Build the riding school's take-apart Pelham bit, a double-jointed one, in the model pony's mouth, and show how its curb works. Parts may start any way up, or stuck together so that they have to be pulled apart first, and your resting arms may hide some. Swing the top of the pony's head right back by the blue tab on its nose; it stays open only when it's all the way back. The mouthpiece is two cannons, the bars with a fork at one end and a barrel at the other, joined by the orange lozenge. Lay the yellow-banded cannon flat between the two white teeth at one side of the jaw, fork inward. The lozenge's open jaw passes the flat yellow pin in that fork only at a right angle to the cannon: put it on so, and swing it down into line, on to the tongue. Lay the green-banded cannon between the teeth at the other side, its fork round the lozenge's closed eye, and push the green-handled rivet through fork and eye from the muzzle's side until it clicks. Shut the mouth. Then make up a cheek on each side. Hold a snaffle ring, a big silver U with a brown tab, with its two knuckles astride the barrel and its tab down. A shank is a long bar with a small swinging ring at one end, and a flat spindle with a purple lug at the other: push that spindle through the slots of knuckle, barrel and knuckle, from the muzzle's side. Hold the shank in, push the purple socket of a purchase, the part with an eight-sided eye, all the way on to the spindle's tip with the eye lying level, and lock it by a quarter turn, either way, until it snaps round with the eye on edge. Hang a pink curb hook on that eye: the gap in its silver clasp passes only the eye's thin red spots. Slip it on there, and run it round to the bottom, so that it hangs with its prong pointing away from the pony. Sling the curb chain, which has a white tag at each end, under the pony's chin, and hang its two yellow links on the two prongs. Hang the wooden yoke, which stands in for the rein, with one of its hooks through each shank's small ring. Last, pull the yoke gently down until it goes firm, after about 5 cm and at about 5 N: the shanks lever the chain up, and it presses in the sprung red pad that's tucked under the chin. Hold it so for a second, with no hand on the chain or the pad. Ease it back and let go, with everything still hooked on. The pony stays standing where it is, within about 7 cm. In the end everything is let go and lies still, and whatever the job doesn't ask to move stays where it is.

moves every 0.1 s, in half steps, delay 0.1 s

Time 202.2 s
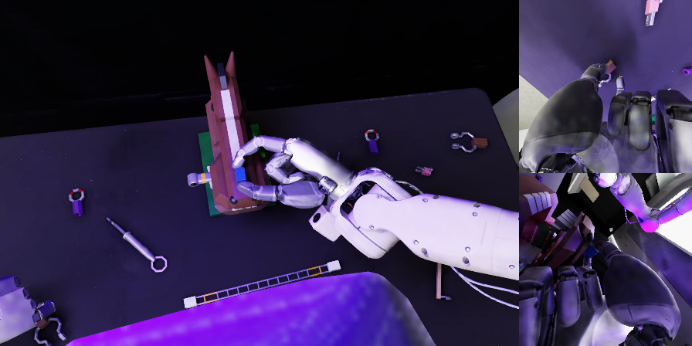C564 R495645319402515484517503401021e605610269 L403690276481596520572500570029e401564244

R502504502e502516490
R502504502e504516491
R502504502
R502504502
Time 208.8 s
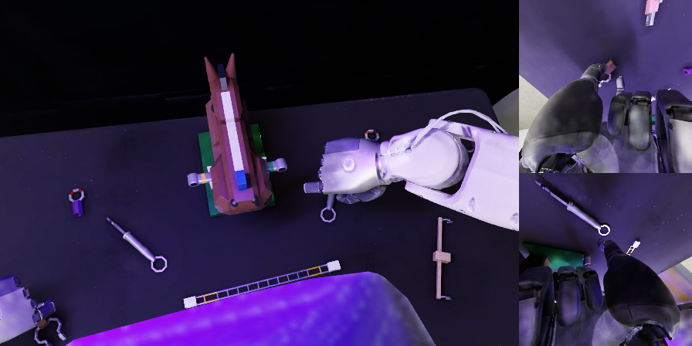C564 R533678326494598519592513463030e610593270 L403690276481596520572500570029e401564244

R505514507508494492500
R505514507506494493500
R505514507506496493500
R503512503505496495500
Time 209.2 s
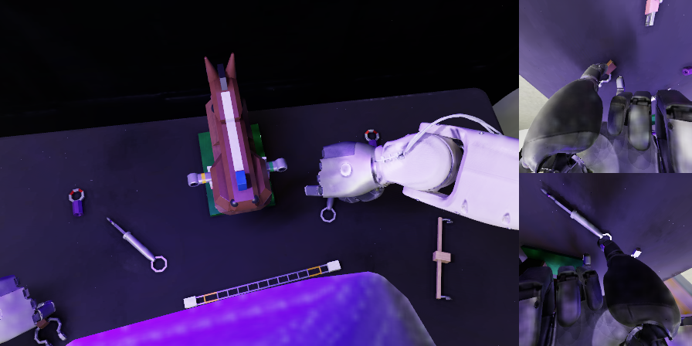C564 R534682328499597524594509467030e607591272 L403690276481596520572500570029e401564244

R503508503503496497500e485482513
R502508502503496497500e482478515
R501506506505496495500
R503508503505498495500
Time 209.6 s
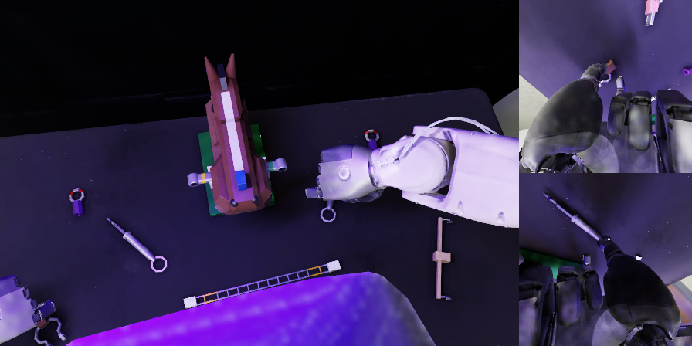C564 R535685329502596528595506470030e604589274 L403690276481596520572500570029e401564244

R502508502503498497500
R502506502503498497500e485486511
R502506502e483482511
R499504504502498498500
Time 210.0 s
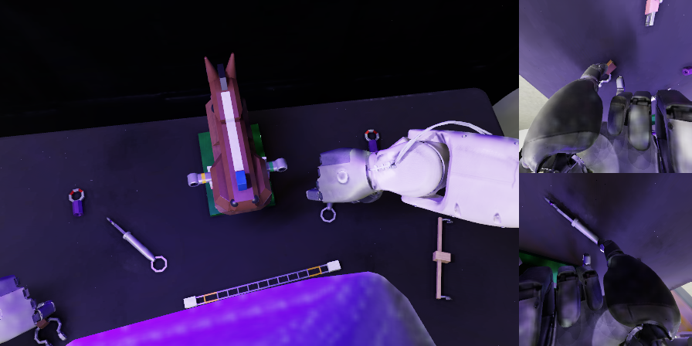C564 R536686329505595530596504472030e603588275 L403690276481596520572500570029e401564244

R502504502503496497500
R502504502
R502506502502498498500
R502506500503498497500e481484510
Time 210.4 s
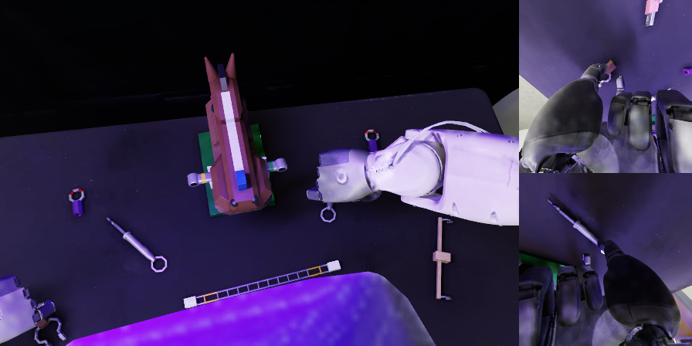C564 R536687330506594532596503473030e601587277 L403690276481596520572500570029e401564244

R500506500e477478513
R499504504502498498500
R502504502503498497500
R502504502503498497500
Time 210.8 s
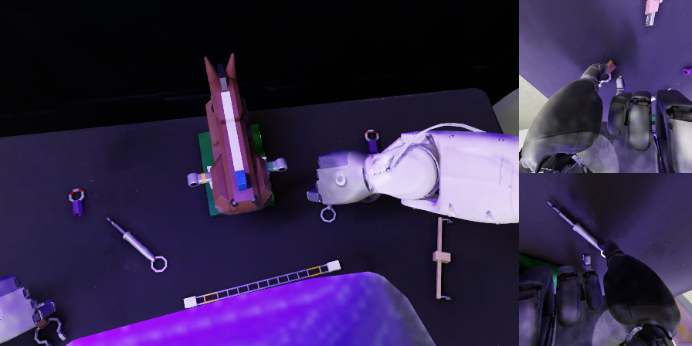C564 R537689330508594534597501474030e598584278 L403690276481596520572500570029e401564244

hold
Re486488507
Re486488507
hold
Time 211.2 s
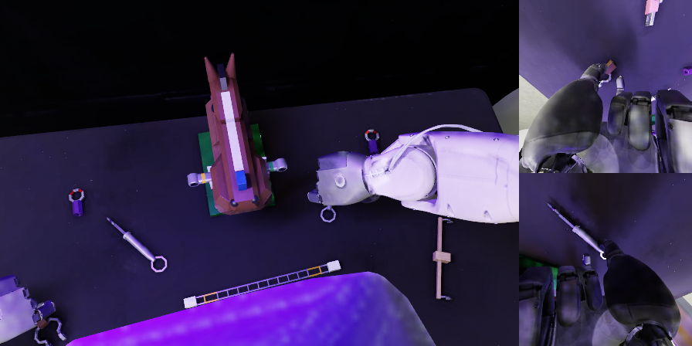C564 R537690331509593535597500475030e596583279 L403690276481596520572500570029e401564244

hold
hold
hold
hold
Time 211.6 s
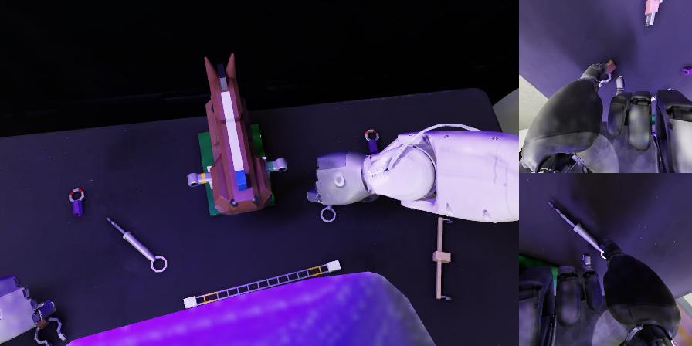C564 R537689331509593535597500475030e596583279 L403690276481596520572500570029e401564244

R498504500
R498506500
R500506500
R500506500
R498508500e482492508
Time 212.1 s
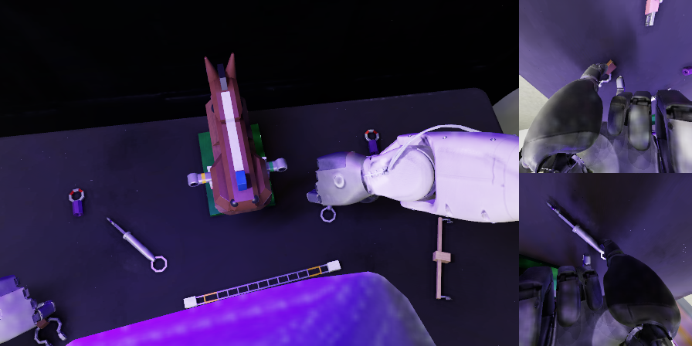C564 R537690331509593535597500475030e595584280 L403690276481596520572500570029e401564244

R498508500500498500500e477490509
R498506502
R500506500
R500506500
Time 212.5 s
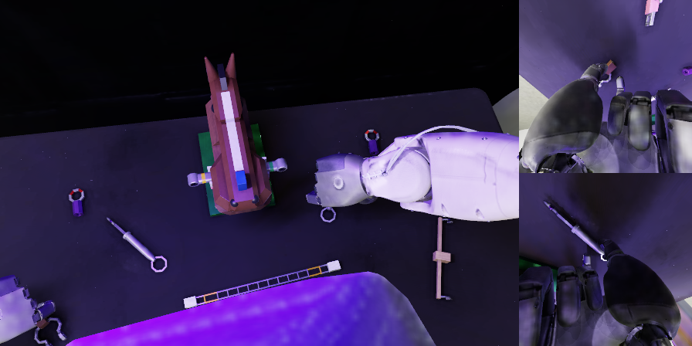C564 R537692331509593535597500476030e592583281 L403690276481596520572500570029e401564244

R500506500
R498508500e484496507
R498508500e482496508
R498506502
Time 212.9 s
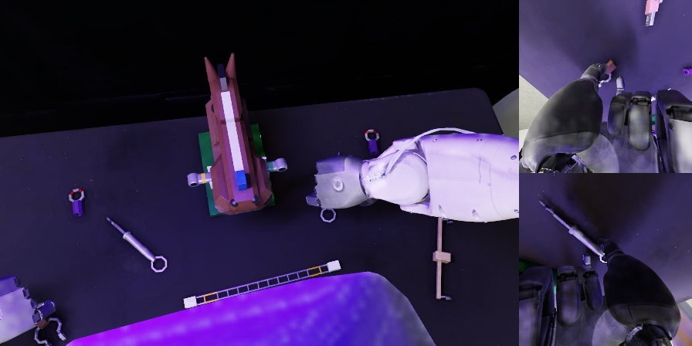C564 R537694331509593535597500476030e591583282 L403690276481596520572500570029e401564244

R500506502500498502500
R498506500498498502491
R500506498498500500491
R500506500
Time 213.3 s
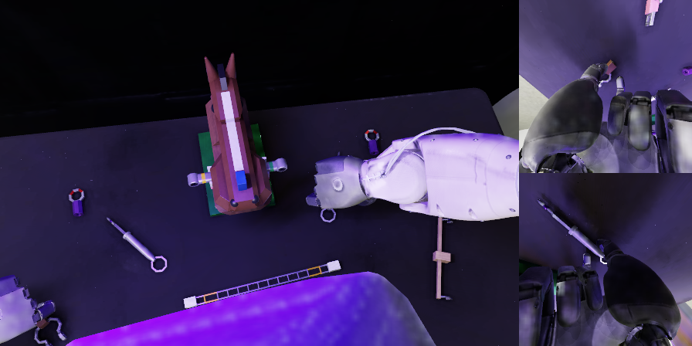C564 R537695331508594534597501476025e590584282 L403690276481596520572500570029e401564244

R500508500e487498505
R498508500e485496505
R498504500
R500504500
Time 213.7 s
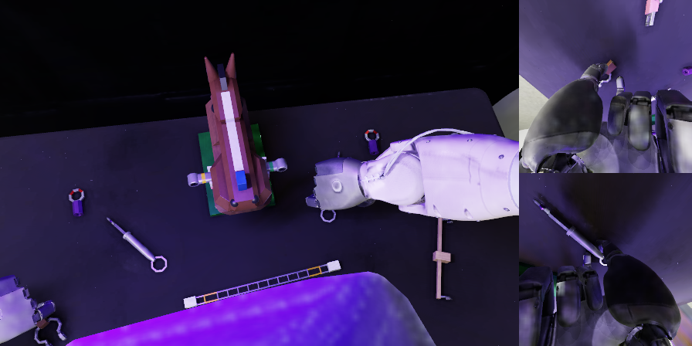C564 R537696331508594534597500476023e588584283 L403690276481596520572500570029e401564244

R500504500
R500504500500500500494
R500500500500500500494
R500500500
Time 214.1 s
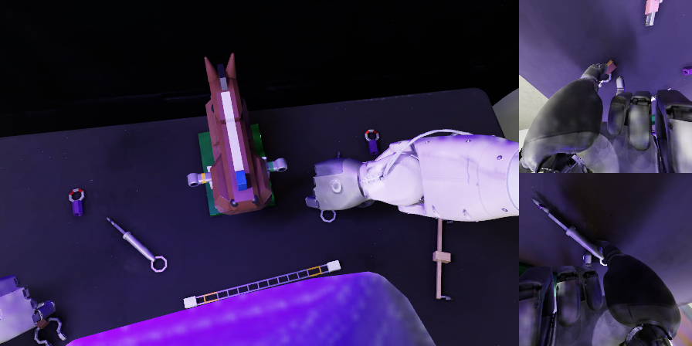C564 R536697331507594534597501476018e588584283 L403690276481596520572500570029e401564244

hold
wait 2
R500504500
R500504500500500500490
R500502500500500500490
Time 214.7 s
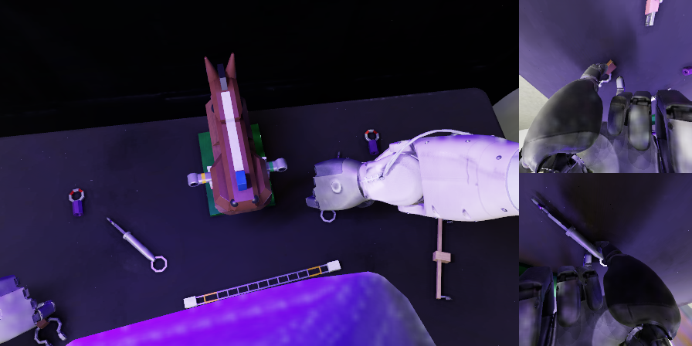C564 R537697331507594534597501476014e587584283 L403690276481596520572500570029e401564244

hold
hold
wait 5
L500504500
L500506500
